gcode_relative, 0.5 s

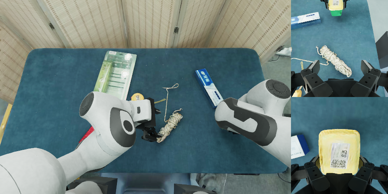R 374 -352 96, -4 1 -100, -98 -17 3, 72. L 314 -39 189, 7 -63 -77, -99 -13 2, 85. Camera 149 -3 870, 38 4 -93, 8 -100 -1

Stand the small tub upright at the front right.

T1 G91 G1 X-12.1 Y-13.3 Z-4.1 A0.2 B-0.2 C1.8 S31.5
T2 G91 G1 X-3.1 Y-134.3 Z-55.8 A-16.9 B-2.8 C4.1 S85.0
